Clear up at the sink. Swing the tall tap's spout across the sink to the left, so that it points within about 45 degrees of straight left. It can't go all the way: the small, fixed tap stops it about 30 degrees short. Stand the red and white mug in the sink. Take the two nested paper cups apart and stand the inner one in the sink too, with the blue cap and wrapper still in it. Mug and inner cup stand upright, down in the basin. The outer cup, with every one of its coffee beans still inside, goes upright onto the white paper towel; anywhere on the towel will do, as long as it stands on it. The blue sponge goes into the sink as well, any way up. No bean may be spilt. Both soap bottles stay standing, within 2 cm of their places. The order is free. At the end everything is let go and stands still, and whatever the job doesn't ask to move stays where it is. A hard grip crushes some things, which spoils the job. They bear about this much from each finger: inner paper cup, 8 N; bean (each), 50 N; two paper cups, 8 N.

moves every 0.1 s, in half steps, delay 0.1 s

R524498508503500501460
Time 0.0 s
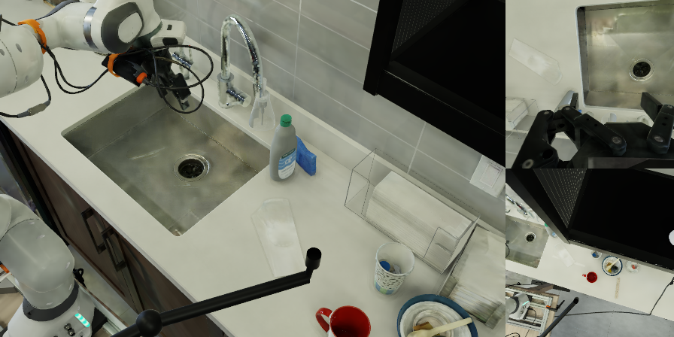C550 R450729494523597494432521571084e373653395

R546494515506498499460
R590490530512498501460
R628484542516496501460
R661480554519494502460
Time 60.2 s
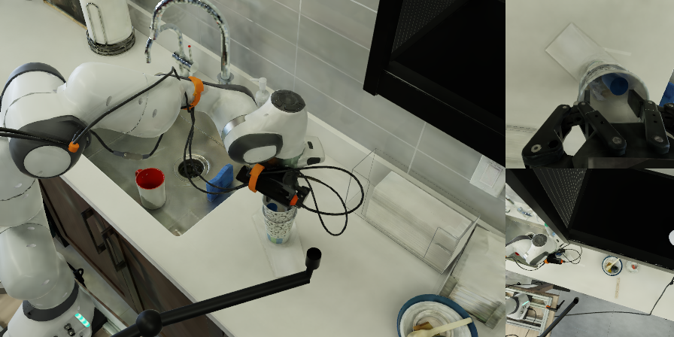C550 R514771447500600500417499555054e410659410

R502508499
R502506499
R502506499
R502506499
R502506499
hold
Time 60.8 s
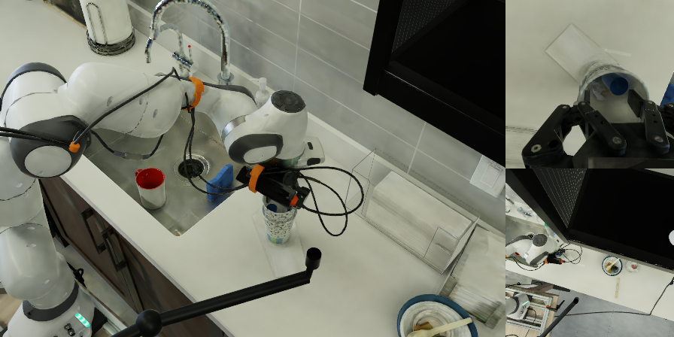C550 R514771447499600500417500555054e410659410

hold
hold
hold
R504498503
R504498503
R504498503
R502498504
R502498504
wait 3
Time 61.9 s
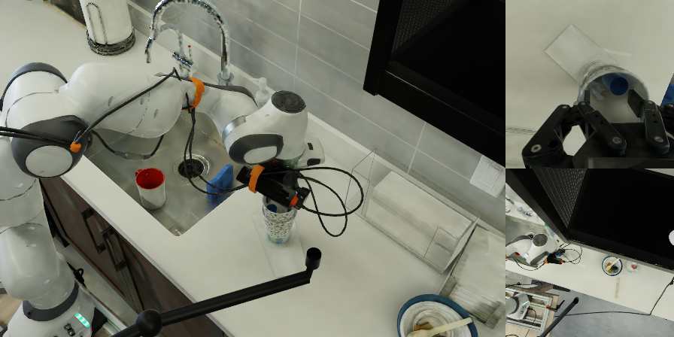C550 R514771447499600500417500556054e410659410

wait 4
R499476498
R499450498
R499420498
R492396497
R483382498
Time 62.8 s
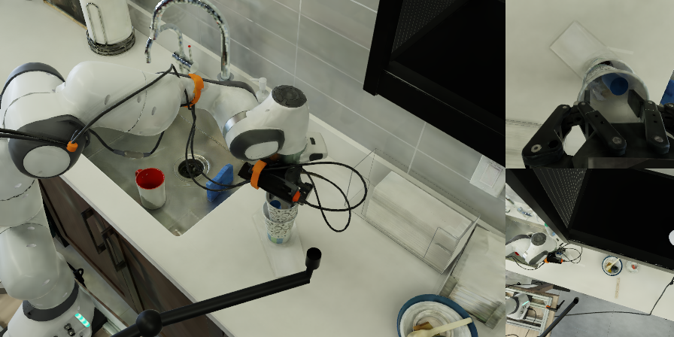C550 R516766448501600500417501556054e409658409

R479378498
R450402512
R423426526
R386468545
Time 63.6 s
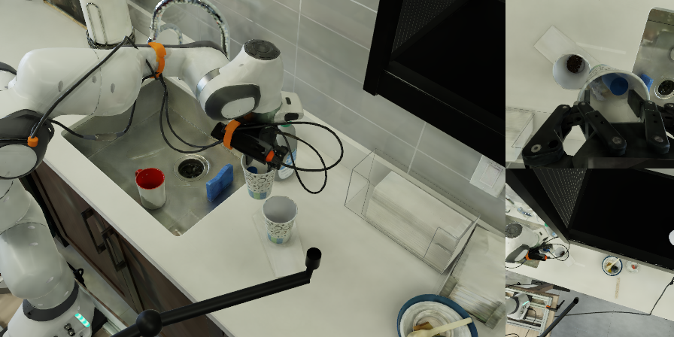C550 R499748459500600500417500556054e395654405

R338536552
R341546550
R346554550
R356572547
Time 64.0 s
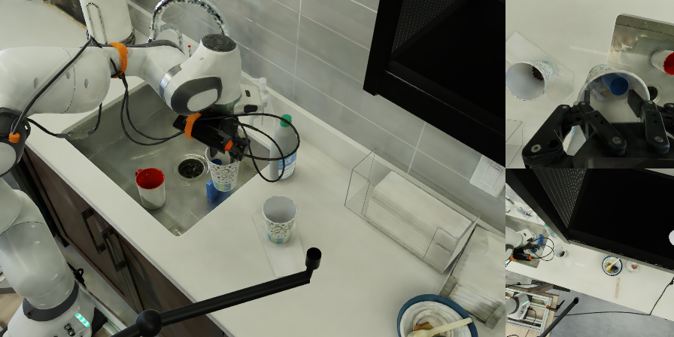C550 R475755471499600498417500555054e385653402

R362586546
R376606539
R389620533
R407634525
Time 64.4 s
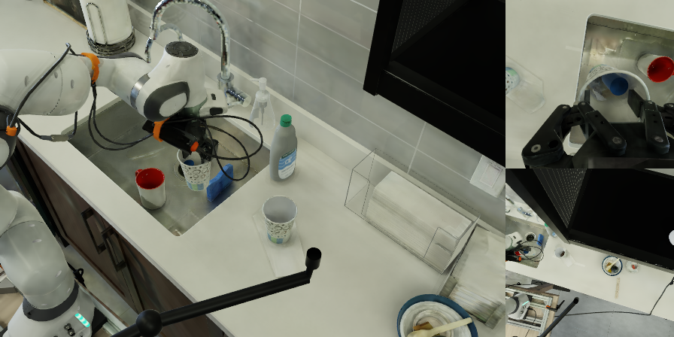C550 R459766478501600498416502555054e381653402

R422644522
R439656518
R451662514
R466666508
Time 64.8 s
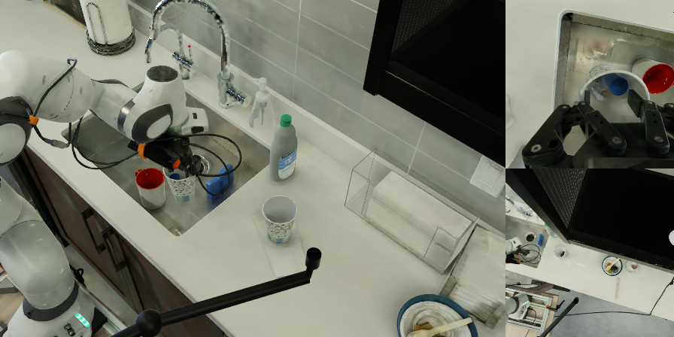C550 R447789483501600500416501555054e387654409

R477668503
R487652500
R491636500
R496606497
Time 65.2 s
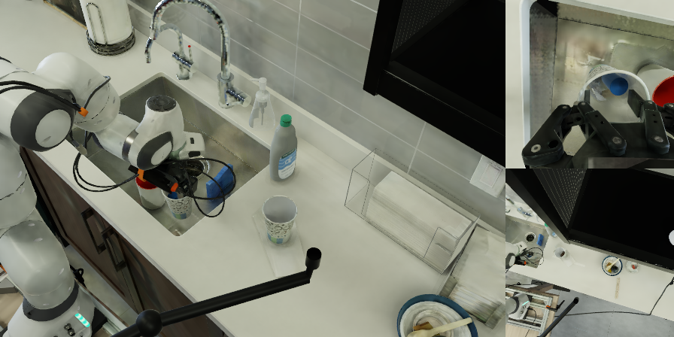C550 R444808483501600500417501555054e398657419

R501580497
R504558503
R505548504
R503532505
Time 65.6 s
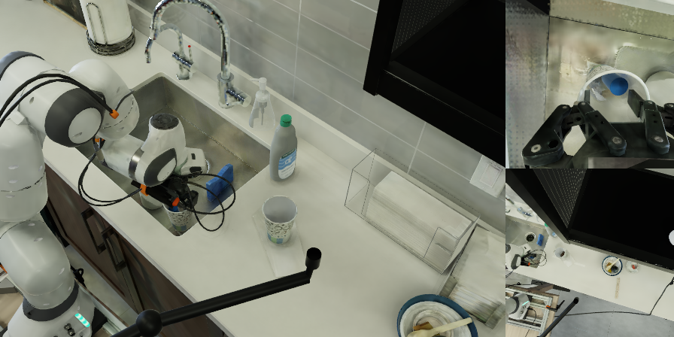C550 R444820483500600500417500555054e408662426

R504520503
R503510501
R502504499
R502502499500500500492
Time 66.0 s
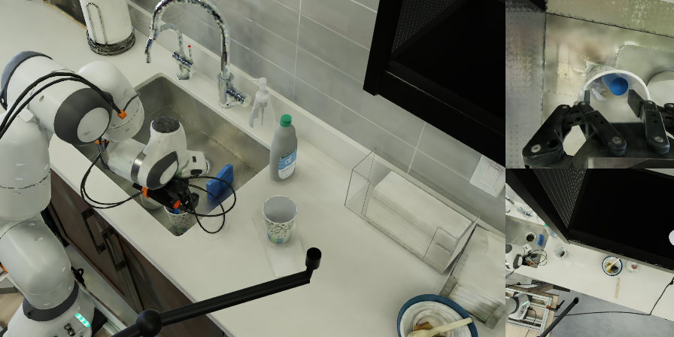C550 R444823483500600500417500555054e410664429

R501504497500500500492
R501504497500500500493
R501504497
hold
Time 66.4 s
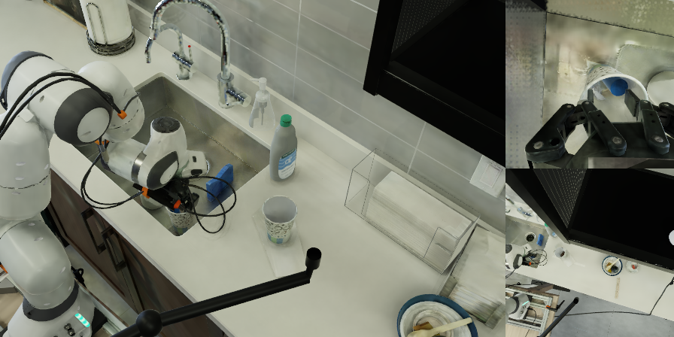C550 R444823483500600500417500555046e410664429

R500500500
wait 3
R501476502
R502454504
R502426504500500500538
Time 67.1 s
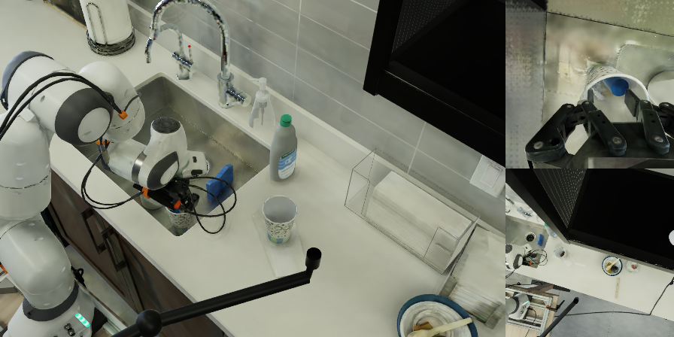C550 R444823484500600500417500555046e410664428

R497404499498500501538
R495370494496500502536
R493344490496498502527
R489322492497496504518
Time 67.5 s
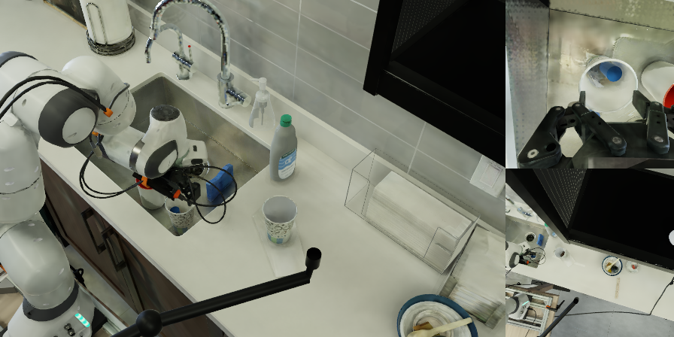C550 R446813486501600501418500557070e403660423

R485310497499496503510
R479306504
R473310514
R469322523498496505500
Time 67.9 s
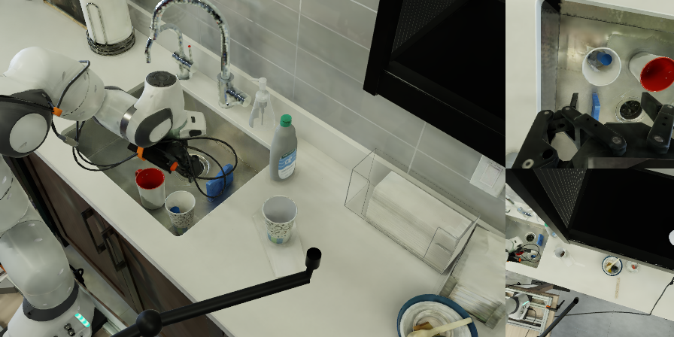C550 R447787488502600500418501557084e388654411

R465332529498494505500
R467364528499496507500
R469392523499496507500
R471436513500498509500
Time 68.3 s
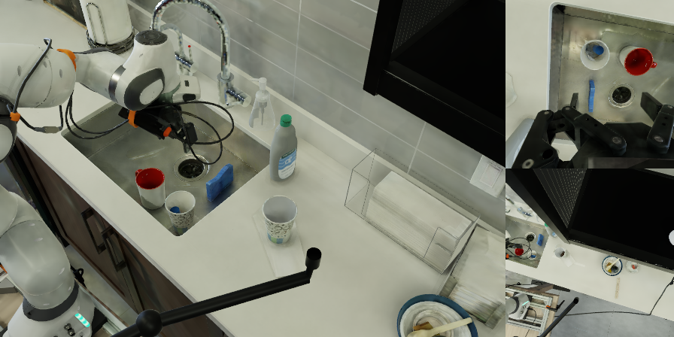C550 R446764493504600500417503556084e378653403

R473468505498498510500
R473488500498498510500
R474494498497498508500
R474496498497498508500
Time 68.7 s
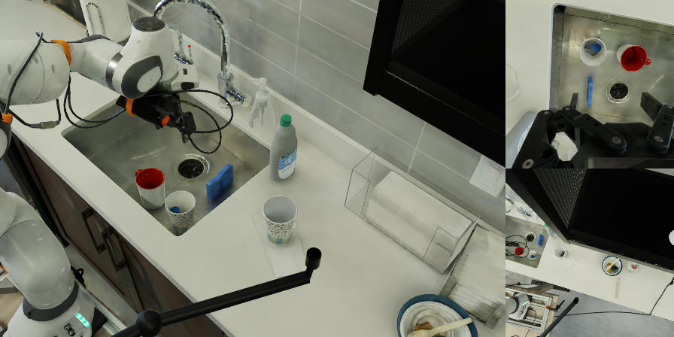C550 R445758494503600501417503556084e377653401

R475496499497498508500
R479494499499498507500
R487494500
R495494498
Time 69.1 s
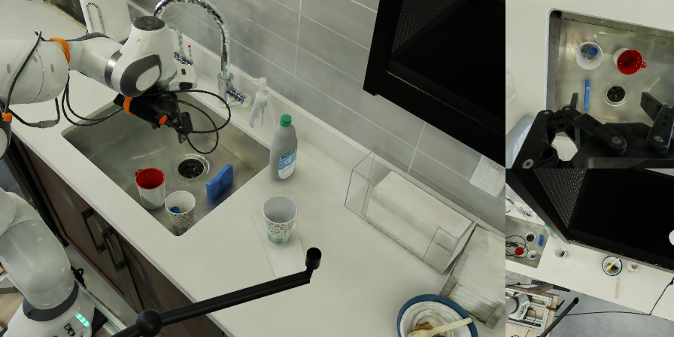C550 R443758494500600499417501556084e377653401

R499496498
R501498497
R503498496
R503500496
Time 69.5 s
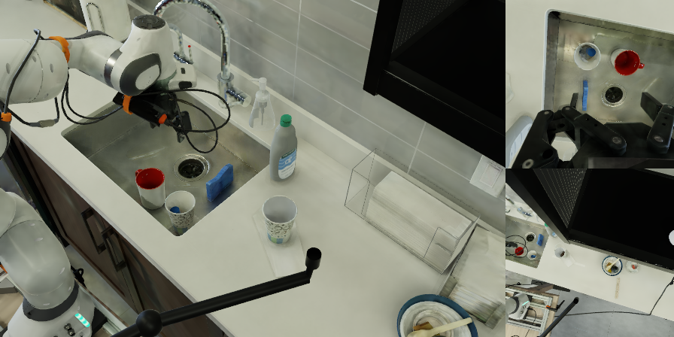C550 R442758494500600500417500555084e376653401

R503500496
R503500496
R503502496
R503502496
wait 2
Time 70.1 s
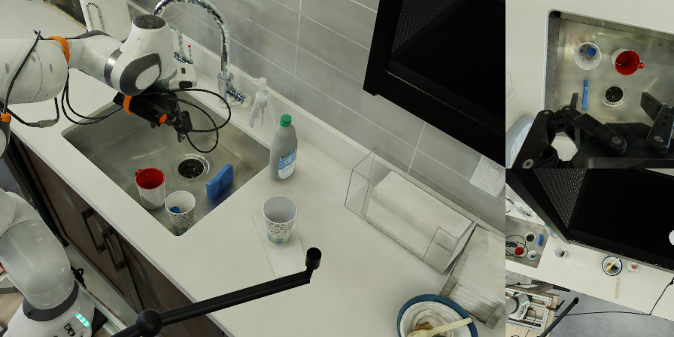C550 R442757494500600500417500555084e376653401

hold
hold
hold
hold
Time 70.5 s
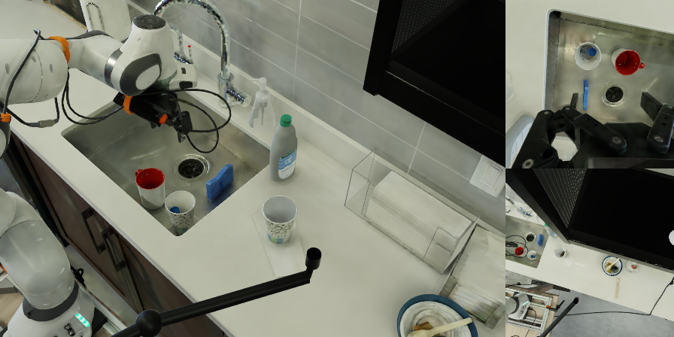C550 R442757494500600500417500555084e376653401

hold
hold
hold
hold
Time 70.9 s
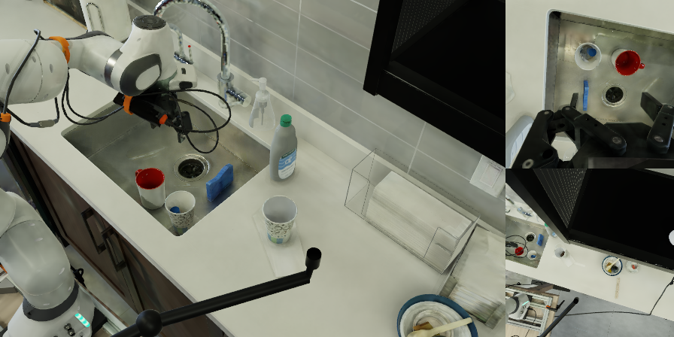C550 R442758494500600500417500555084e376653401

hold
hold
hold
hold
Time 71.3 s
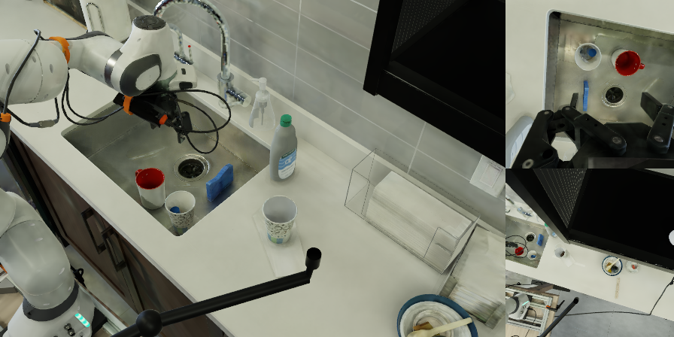C550 R442758494499600500417500555084e376653401

done
